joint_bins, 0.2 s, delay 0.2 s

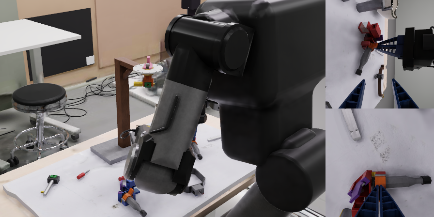R joints -39 -41 40 -86 -48 86 70, 371 -203 45, 1 -1 -100, -86 50 -1, 2. L joints -8 25 -38 -95 -91 -29 -96, 308 -70 104, 35 -86 -36, 4 -37 93, 39. Camera -554 884 768, 65 -65 -40, -71 -70 0

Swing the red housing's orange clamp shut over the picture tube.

128 129 128 130 129 127 127 5 128 128 128 128 128 128 128 97
